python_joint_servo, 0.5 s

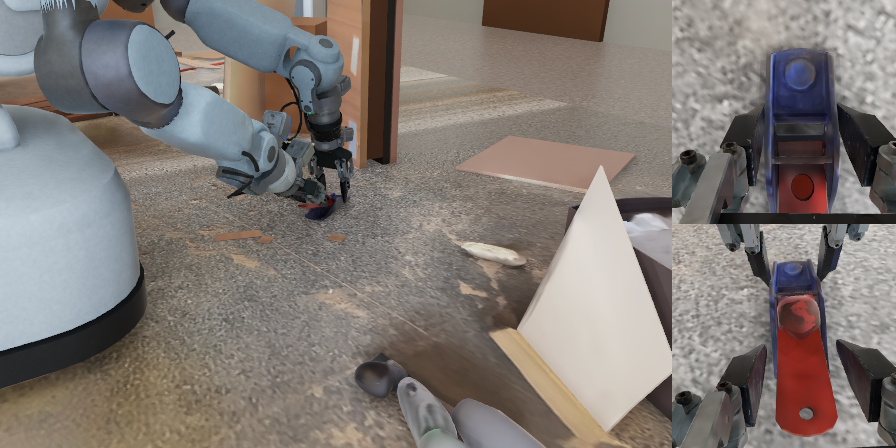R joints -64 77 -11 71 14 -7 5, 440 20 37, 69 41 -60, 51 -86 0, 47. L joints 26 -84 34 -47 -107 11 -62, 519 67 15, 22 13 -97, 51 -86 -1, 44. Camera -177 -990 507, 51 76 -40, 83 -55 0
right.servo_j([-1.112, 1.345, -0.195, 1.237, 0.252, -0.119, 0.094])
right.gripper.move(0.047)
left.servo_j([0.446, -1.471, 0.594, -0.829, -1.860, 0.188, -1.078])
left.gripper.move(0.044)

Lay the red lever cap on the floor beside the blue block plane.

right.servo_j([-1.022, 1.373, -0.252, 1.173, 0.306, -0.138, 0.120])
right.gripper.move(0.003)
left.servo_j([0.447, -1.471, 0.595, -0.830, -1.860, 0.187, -1.077])
left.gripper.move(0.000)
